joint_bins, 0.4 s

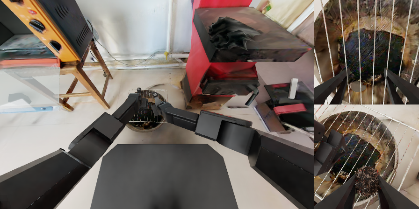R joints -33 9 77 -69 -48 -32 34, 555 30 190, 50 27 -82, 47 -88 0, 39. L joints 25 -11 -37 59 31 22 -59, 584 152 162, 24 -3 -97, -3 -100 2, 73. Torso joints 305. Base. Camera 219 26 808, 50 0 -86, 0 -100 0

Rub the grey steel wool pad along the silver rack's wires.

131 126 131 135 126 129 132 87 131 135 129 101 132 118 144 85 128 128 128 128
